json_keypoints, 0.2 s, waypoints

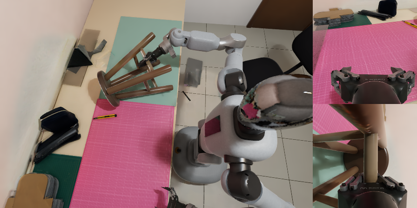R 498 -411 282, 77 44 -46, 40 23 89, 21. L 299 341 137, 79 -20 -57, -25 -97 0, 102. Camera 321 207 1176, 4 -38 -93, -99 -11 0
{"right": {"points": [405.0, -463.4, 337.2, 489.4, -415.6, 263.7, 505.8, -406.3, 299.9]}, "left": {"points": [203.3, 365.3, 205.3, 283.6, 281.9, 136.7, 313.7, 399.8, 136.6]}}

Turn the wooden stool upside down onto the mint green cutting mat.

{"right": {"points": [400.5, -466.1, 345.3, 488.9, -415.9, 280.8, 496.9, -411.2, 298.5]}}
